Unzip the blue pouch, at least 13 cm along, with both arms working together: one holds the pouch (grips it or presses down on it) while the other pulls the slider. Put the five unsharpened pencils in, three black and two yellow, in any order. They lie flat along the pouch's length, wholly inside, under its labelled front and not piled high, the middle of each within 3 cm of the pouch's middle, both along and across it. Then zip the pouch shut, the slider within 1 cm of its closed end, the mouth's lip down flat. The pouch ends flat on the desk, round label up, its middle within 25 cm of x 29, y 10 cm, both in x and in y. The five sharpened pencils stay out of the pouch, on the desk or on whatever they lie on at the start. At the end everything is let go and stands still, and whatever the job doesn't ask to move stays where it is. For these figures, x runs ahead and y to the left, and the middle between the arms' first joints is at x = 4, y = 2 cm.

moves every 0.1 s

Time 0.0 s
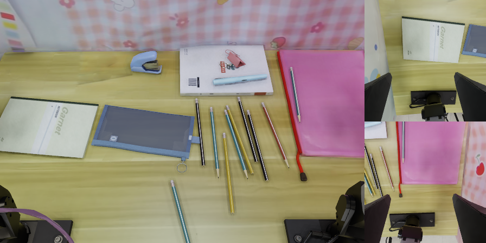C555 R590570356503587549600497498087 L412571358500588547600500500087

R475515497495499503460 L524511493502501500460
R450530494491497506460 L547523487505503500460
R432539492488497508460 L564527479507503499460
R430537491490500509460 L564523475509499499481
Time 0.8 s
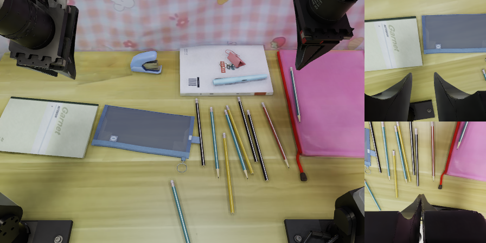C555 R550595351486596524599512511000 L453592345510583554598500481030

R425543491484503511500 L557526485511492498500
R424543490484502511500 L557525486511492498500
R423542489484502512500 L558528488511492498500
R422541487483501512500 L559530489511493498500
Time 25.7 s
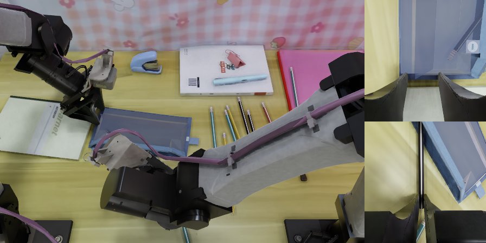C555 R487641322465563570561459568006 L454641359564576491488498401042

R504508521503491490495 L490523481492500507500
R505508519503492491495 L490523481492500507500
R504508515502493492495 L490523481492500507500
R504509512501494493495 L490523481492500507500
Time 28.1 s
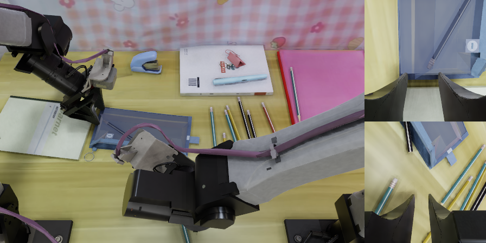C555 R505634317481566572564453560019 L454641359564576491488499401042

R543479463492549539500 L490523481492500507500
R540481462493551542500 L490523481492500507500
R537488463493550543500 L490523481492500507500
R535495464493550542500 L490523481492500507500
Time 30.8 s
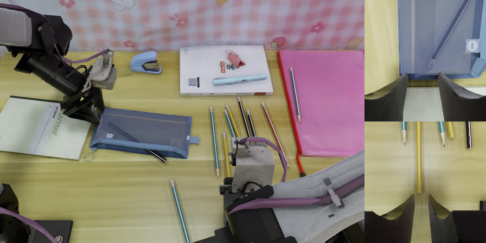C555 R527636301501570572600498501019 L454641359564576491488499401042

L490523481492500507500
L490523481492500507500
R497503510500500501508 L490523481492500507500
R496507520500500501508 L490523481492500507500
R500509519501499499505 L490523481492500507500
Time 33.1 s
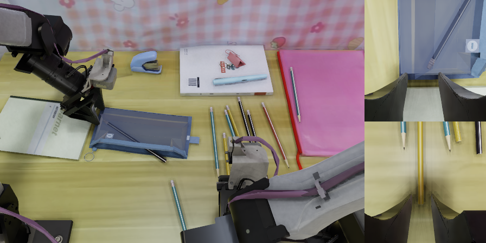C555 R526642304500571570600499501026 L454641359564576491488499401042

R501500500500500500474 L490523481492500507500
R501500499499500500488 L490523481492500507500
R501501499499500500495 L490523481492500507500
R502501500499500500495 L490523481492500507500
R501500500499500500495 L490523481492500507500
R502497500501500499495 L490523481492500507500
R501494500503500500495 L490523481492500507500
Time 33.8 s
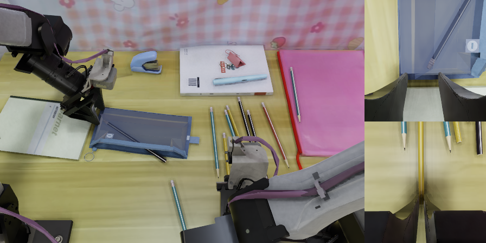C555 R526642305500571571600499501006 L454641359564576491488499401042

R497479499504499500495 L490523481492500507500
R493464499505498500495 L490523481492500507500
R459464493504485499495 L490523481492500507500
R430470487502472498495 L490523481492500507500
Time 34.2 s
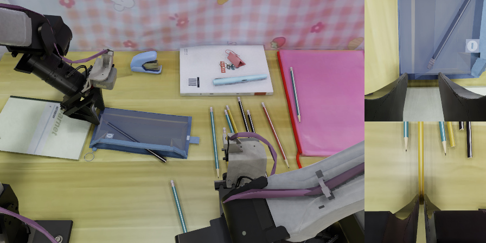C555 R523636303499569572600495507006 L454641359564576491488499401042

R420479485504461489495 L490523481492500507500
R423485484508455481495 L490523481492500507500
R432492488510456480495 L490523481492500507500
R438497491510458480495 L490523481492500507500
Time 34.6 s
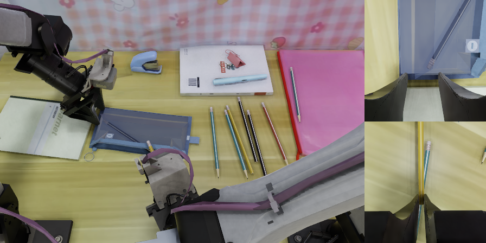C555 R497635298477569569588485544006 L454641359564576491488499401042

R463508500508470483495 L490523481492500507500
R482517506505481487495 L490523481492500507500
R495511506502490491495 L490523481492500507500
R502506506502495493495 L490523481492500507500
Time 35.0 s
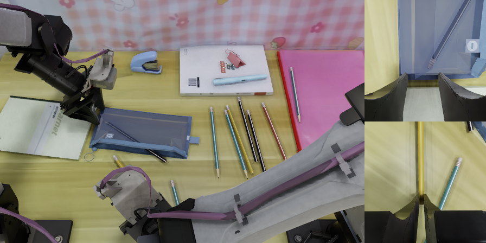C555 R490640297470569566576475560006 L454641359564576491488499401042

R502502504501497496495 L490523481492500507500
R501501503 L490523481492500507500
R501500503 L490523481492500507500
R500500503 L490523481492500507500
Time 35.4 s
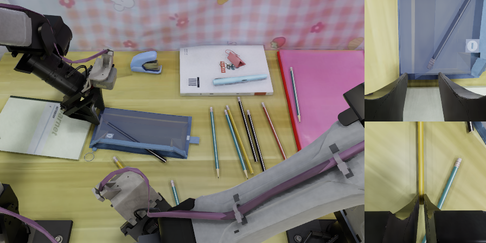C555 R490640298471569566574473562006 L454641359564576491488499401042

R500499503 L490523481492500507500
R500499503 L490523481492500507500
R500499503 L490523481492500507500
R500499503 L490523481492500507500
R500499503 L490523481492500507500
R500499502 L490523481492500507500
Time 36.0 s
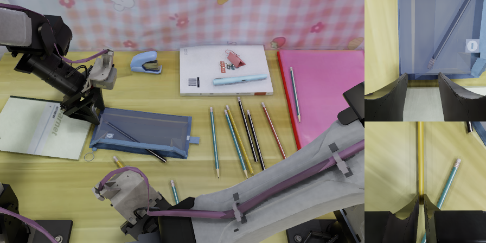C555 R491640298471569566574472562006 L454641359564576491488499401042

L490523481492500507500
L490523481492500507500
L490523481492500507500
R498500511501497498495 L490523481492500507500
R498501521502494497495 L490523481492500507500
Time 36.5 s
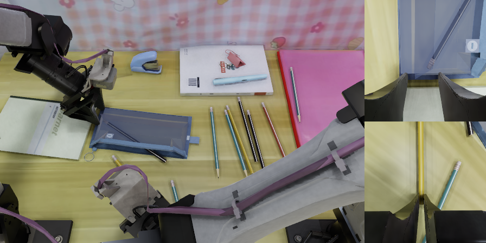C555 R490641300470569566573473562006 L454641359564576491488499401042

R498501529504492495495 L490523481492500507500
R499500530505490493495 L490523481492500507500
R499500530505488492495 L490523481492500507500
R502504531504487490495 L490523481492500507500
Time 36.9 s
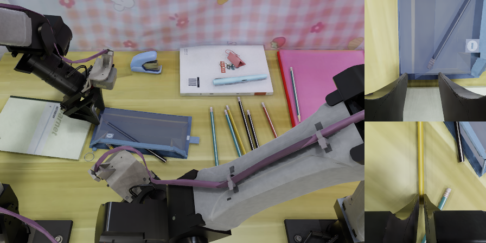C555 R487642310467567567568468566006 L454641359564576491488499401042

R505506529504487489495 L490523481492500507500
R507507527503487489495 L490523481492500507500
R509507525503487489495 L490523481492500507500
R510508524502488489495 L490523481492500507500
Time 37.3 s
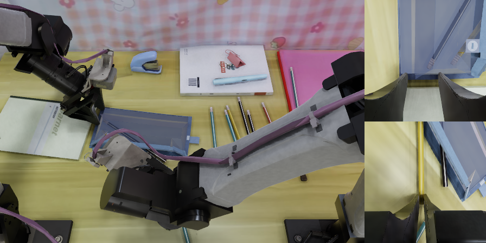C555 R487642321464564568560461569006 L454641359564576491488499401042

R510508521502489490495 L490523481492500507500
R509508519502489490495 L490523481492500507500
R509509514501490491495 L490523481492500507500
R508509511500492492495 L490523481492500507500
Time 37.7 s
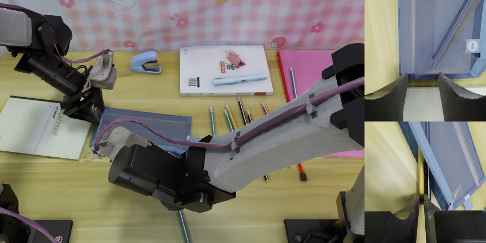C555 R488642328462563568552454572006 L454641359564576491488499401042

R509512504498494493495 L490523481492500507500
R510515498496495493495 L490523481492500507500
R509515495496496495495 L490523481492500507500
R509514495496497495495 L490523481492500507500
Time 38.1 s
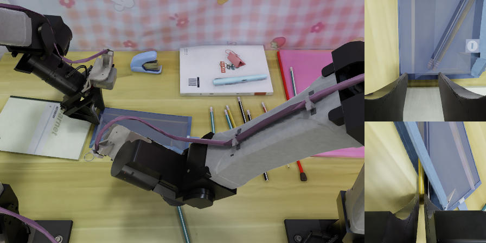C555 R488642330462563568550452572006 L454641359564576491488499401042

R509514495495498495495 L490523481492500507500
R509514495495498496495 L490523481492500507500
R509514495495498496495 L490523481492500507500
R509514494495498496495 L490523481492500507500
R509514495495498496495 L490523481492500507500
R509514494495498496495 L490523481492500507500
R505507497498499498514 L490523481492500507500
R500500501500500500514 L490523481492500507500
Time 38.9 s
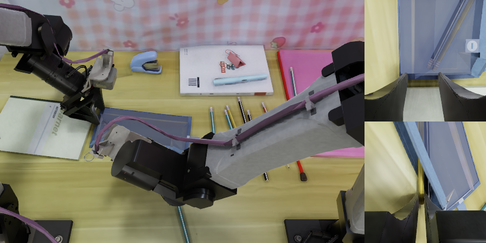C555 R488641330462563568549451572008 L454641359564576491488499401042

R499499496500500500511 L490523481492500507500
R495499488 L490523481492500507500
R501488481497499501500 L490523481492500507500
R507476476497500502500 L490523481492500507500
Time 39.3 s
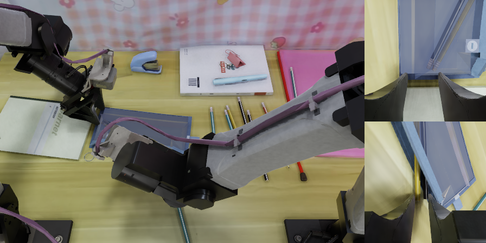C555 R491641329466564569547448571019 L454641359564576491488499401042

R524471476495509509500 L490523481492500507500
R537468480494519518500 L490523481492500507500
R553474486493528523500 L490523481492500507500
R560481489492534526500 L490523481492500507500
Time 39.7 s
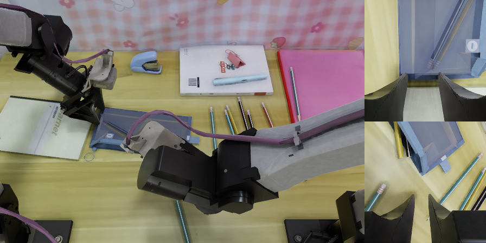C555 R507634323473566570561456566019 L454641359564576491488499401042

R562485490492537527500 L490523481492500507500
R561486491492538529500 L490523481492500507500
R560486492493539530500 L490523481492500507500
R560487493493539530500 L490523481492500507500
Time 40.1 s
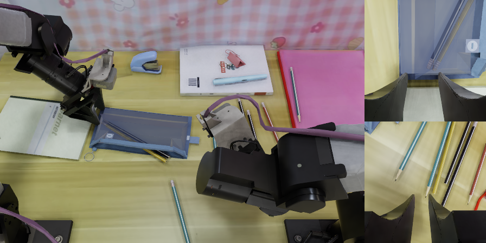C555 R532630319487569571587473542019 L454641359564576491488499401042

R553495495494537528500 L490523481492500507500
R546503496495534526500 L490523481492500507500
R526517497497524519500 L490523481492500507500
R510527498498514513500 L490523481492500507500
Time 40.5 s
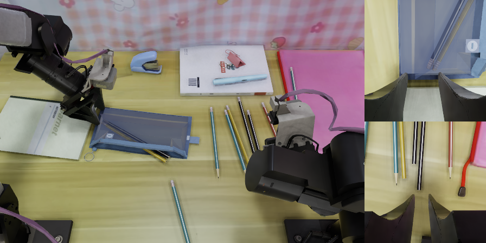C555 R547631318493570571598493517019 L454641359564576491488499401042

R501520499499508508500 L490523481492500507500
R502510499499505503500 L490523481492500507500
R499501500500503503500 L490523481492500507500
R498500500500502503500 L490523481492500507500
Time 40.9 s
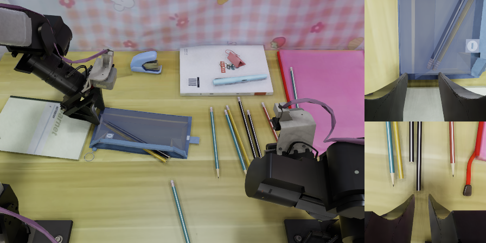C555 R547636318494570571599497512019 L454641359564576491488499401042

R498499501500502503500 L490523481492500507500
R498500500500502503500 L490523481492500507500
R499500500500502502500 L490523481492500507500
L490523481492500507500
L490523481492500507500
L490523481492500507500
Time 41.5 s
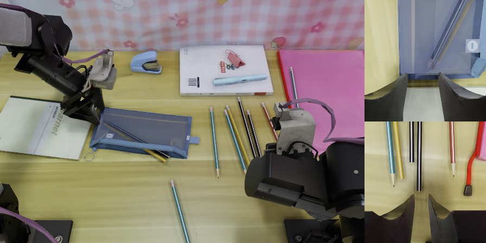C555 R547636318494570571599498511019 L454641359564576491488499401042

L490523481492500507500
R497501506500501502507 L490523481492500507500
R496503511500501502507 L490523481492500507500
R499506514 L490523481492500507500
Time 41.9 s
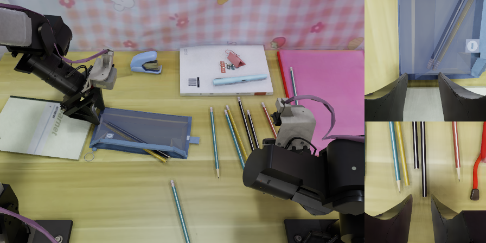C555 R545637321493569572600504506025 L454641359564576491488499401042

R502508514499498496500 L490523481492500507500
R503511508499497494500 L490523481492500507500
R504514502499496494500 L490523481492500507500
R505514498498496495500 L490523481492500507500
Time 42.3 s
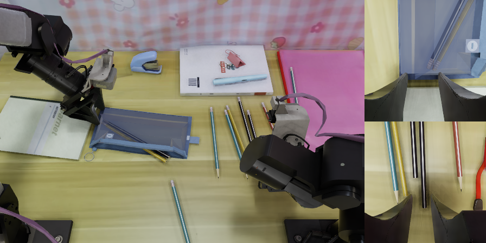C555 R545640324494570571600502506025 L454641359564576491488499401042

R505512497498497495500 L490523481492500507500
R505510496498497495500 L490523481492500507500
R506509496497497496500 L490523481492500507500
R504506496498497497500 L490523481492500507500
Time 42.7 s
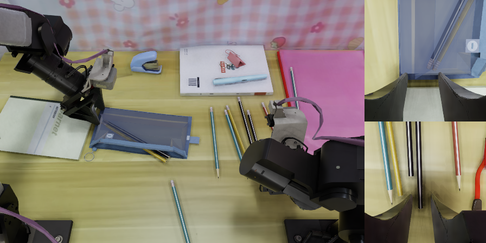C555 R546642323495570571600500507025 L454641359564576491488499401042

R504506496498497497500 L490523481492500507500
R505507496498497497500 L490523481492500507500
R505507496498497497500 L490523481492500507500
R505507495497497496500 L490523481492500507500
R505507495497498496500 L490523481492500507500
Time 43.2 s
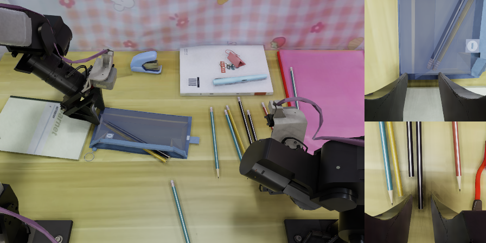C555 R546642323495570571600500507025 L454641359564576491488499401042

R505507495497498497500 L490523481492500507500
R504506495497498497500 L490523481492500507500
R504506495497498497500 L490523481492500507500
R504506496498498497500 L490523481492500507500
R504506496498498497500 L490523481492500507500
R503503498499499498475 L490523481492500507500
R501500500500500500475 L490523481492500507500
R500500500500500500489 L490523481492500507500
